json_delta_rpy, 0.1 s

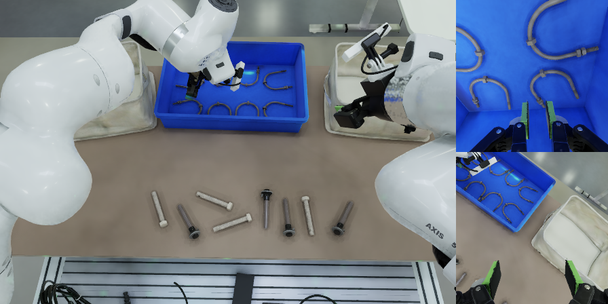R 445 -233 291, 64 16 -75, 53 -80 28, 86. L 643 133 60, 9 27 -96, -99 15 -5, 25. Camera -1 0 853, 49 3 -87, 2 -100 -2

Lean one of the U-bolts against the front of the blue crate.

{"right": {"grip": 1.00}, "left": {"position": {"x": 1.6, "y": -0.2, "z": -2.2}, "rotation": {"roll": 0.3, "pitch": 0.5, "yaw": -0.5}}}
